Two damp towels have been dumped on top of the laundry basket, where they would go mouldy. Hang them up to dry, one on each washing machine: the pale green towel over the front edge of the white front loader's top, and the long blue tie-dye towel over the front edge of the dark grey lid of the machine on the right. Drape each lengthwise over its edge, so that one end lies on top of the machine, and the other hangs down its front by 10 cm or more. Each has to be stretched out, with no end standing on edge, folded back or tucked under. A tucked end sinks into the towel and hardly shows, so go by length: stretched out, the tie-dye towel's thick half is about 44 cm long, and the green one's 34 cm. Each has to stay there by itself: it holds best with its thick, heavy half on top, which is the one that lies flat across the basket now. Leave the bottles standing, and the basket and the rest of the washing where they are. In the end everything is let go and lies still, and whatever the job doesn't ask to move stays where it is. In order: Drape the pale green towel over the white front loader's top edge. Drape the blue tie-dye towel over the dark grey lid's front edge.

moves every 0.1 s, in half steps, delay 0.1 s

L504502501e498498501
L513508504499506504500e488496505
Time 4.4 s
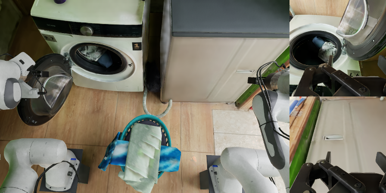C567 R633723364503586551400499507088e608684214 L374729379502588547400500504087e379682229

L531518507497512510500e474490511
L553528511495520517500e455484520
L577536516495528526500e437476532
L598544520495534530500e422468546
L621550521496540534500e412462560
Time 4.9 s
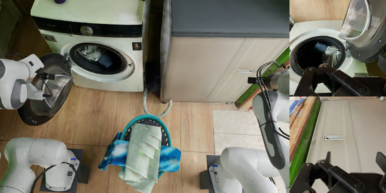C567 R633723364503586551400499507088e608684214 L381733379499590544401491514087e375681231

L641554516500546537500e409458576
L660558507505554541500e410454588
L678558496511562543500e417454601
L696560478515570542500e426452612
L708560456519576541500e438452621
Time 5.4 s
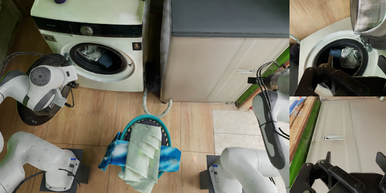C567 R633723364503586551400499507088e608684214 L411745378490587548421464549087e357674245

L720562431524584538500e452452628
L724562403527590535500e468454630
L722564373528594531500e487456630
L713566341530598527500e503458626
L698568314529600521500e518460618
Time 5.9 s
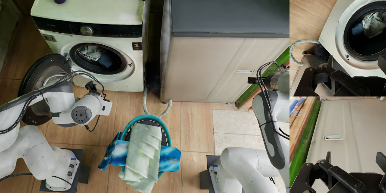C567 R633723364503586551400499507088e608684214 L447755363500577564464440572087e349668265

L675570291528602517500e531464609
L646572272525602514500e542468598
L615574261522602511500e549472583
L582572259520598510500e555474570
L554570266516592509500e557478556
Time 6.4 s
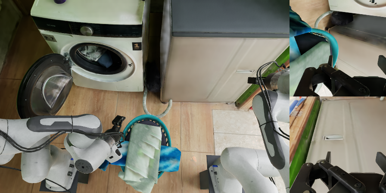C567 R633723364503586551400499507088e608684214 L478769318541566564524425562087e354662285

L527566279512586508500e556480543
L506562300510578507500e553484532
L490554326508568507500e547486524
L481546357507556504500e541490516
L480536388503544503500e533492509
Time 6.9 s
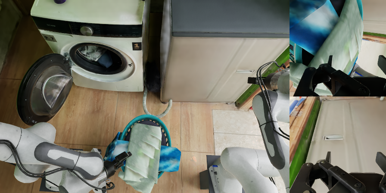C567 R633723364503586551400499507088e608684214 L480779285563564544551423538087e362659292

L485526423501530502500e524494505
L491516454499518502500e514496502
L497508474498508499500
L499504483
L500502485
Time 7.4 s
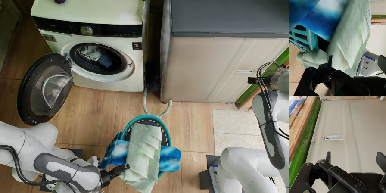C567 R633723364503586551400499507088e608684214 L477783274568564536558423528087e365658293

L500500485
L500500485
L500500487
L500502492
L501502496
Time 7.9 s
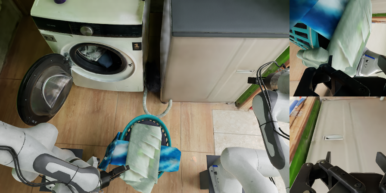C567 R633723364503586551400499507088e608684214 L477783273569564535557423528087e365658293

hold
hold
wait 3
L506504508500516500500
L513510514500532500500
L513516527499542502500
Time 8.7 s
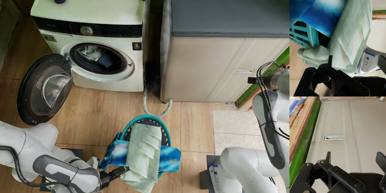C567 R633723364503586551400499507088e608684214 L479783271573563529558422523087e366658294

L511522541499544504500
L508530538499538502500
L508532529501534498500
L508538515502524494500
L508540500500516494500
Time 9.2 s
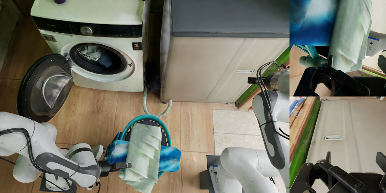C567 R633723364503586551400499507088e608684214 L479788278578562509561421506087e371657296

L510538495500510492500
L510528495500504492500
L509524498500502492500
L506518500500502492500
L506516502501502490500
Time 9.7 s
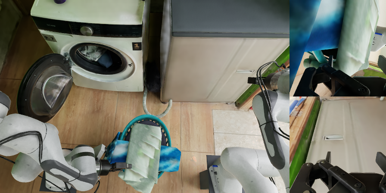C567 R633723364503586551400499507088e608684214 L480794277581559505559419504087e380656295

L503518503501502490500
L501518502501502490500
L501518504500502492500
L499512502502502492500
L499504502502502494500
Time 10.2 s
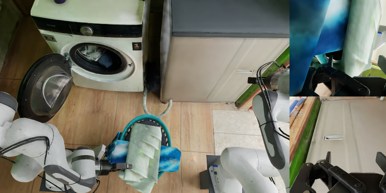C567 R633723364503586551400499507088e608684214 L481797276583556504556417503087e385656293

L501500504
L503496511502498494500
L504494514502498494500
L502492513502498494500
L501494511
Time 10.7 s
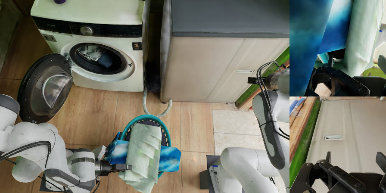C567 R633723364503586551400499507088e608684214 L481797276583555503555417502087e387656290

L498496508e496500507
L497498503e497500512
Le496500513
Le498500514
Le498500514
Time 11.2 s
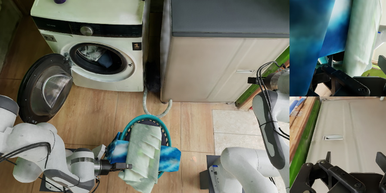C567 R633723364503586551400499507088e608684214 L481797277584554504554416502087e387656289

Le498500514
Le498500514
Le498500514
L504498499
L511498499
L517498499501500498500
L521498498
L526500497499500498500
L528502496
L528506498
L528508498500498500500
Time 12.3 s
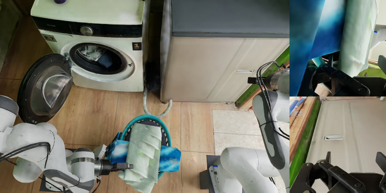C567 R633723364503586551400499507088e608684214 L483795277585552503552414502087e387656289

L530512498
L532514499
L532514497502498501500
L532514497
L534514497
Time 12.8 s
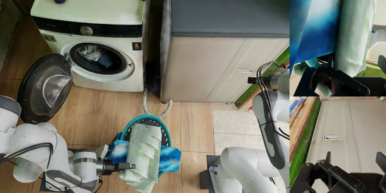C567 R633723364503586551400499507088e608684214 L486795277586550504550414502087e389656289

L532512497
L528512496
L524510497
L520510497
L518510497
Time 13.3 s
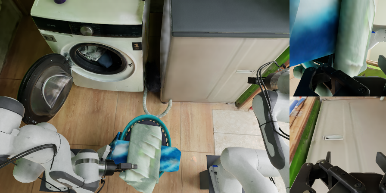C567 R633723364503586551400499507088e608684214 L488796276586550504550414502087e392656288

L517510499
L517510499
L515510498
L511508499
L504506499
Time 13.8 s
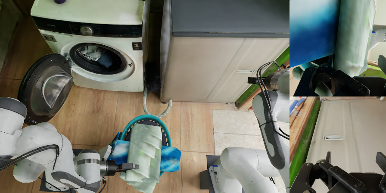C567 R633723364503586551400499507088e608684214 L490796276586551504551414502087e394657287

hold
hold
L496498501
L494498500
L494498500
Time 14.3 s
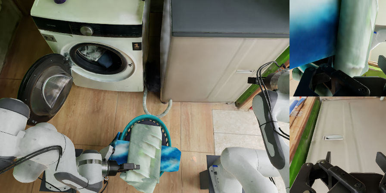C567 R633723364503586551400499507088e608684214 L491797276586551504551414502087e396657287

L494498498
L494498498
L494498498
L494498498
L494498498
L496496499
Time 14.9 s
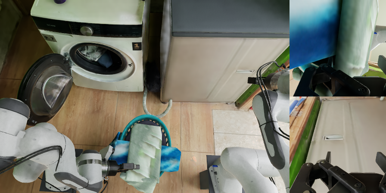C567 R633723364503586551400499507088e608684214 L491797276586551505551414502087e396657287

L498496499
L500494500
L500494500
L499494502
L499496502
hold
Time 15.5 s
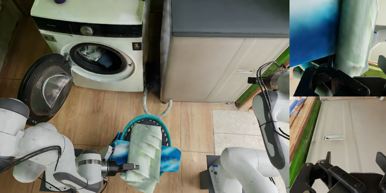C567 R633723364503586551400499507088e608684214 L490797276586551504551414502087e395657287

hold
hold
hold
L501502502501500498470
L501500502501502498470
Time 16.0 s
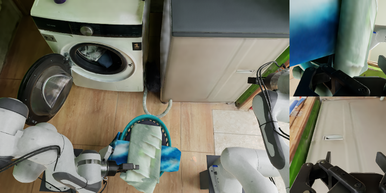C567 R633723364503586551400499507088e608684214 L490797276586551504551414502085e394657287

L499496502501502498460
L500490500501502498460
L504482501501500498460
L504476501501500498460
L504478501501500498460
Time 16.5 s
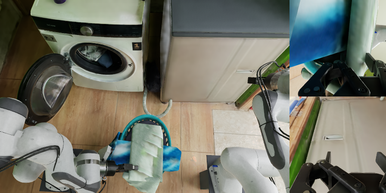C567 R633723364503586551400499507088e608684214 L489796276586550504550414502043e393656287

L499486502500500500460
L493466502499498502460
L489442503499498502460
L491414504499496498461
L494390505498494493462
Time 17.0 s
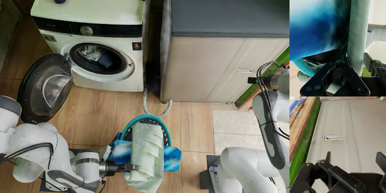C567 R633723364503586551400499507088e608684214 L490791276587549505549413501037e387656289

L496376505500492487464
L498370508501490484467
L500364508502490480470
L503360511503490476472
L506354514505490474472
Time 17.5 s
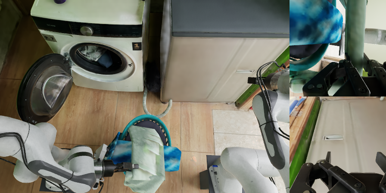C567 R633723364503586551400499507088e608684214 L492771275590542509542409504028e364659294

L508352517505490474472
L510346517508490473490
L509344519508488473490
L511340518508488473490
L514338517508488473490e413556433
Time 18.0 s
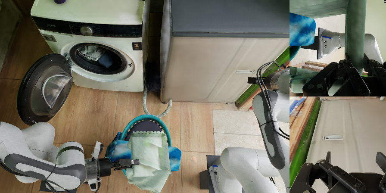C567 R633723364503586551400499507088e608684214 L494744278595525518525403505027e342668293

L513378512506492481490e442540441
L510422507505496489490
L508460502505500497490
L508482500
L509486498
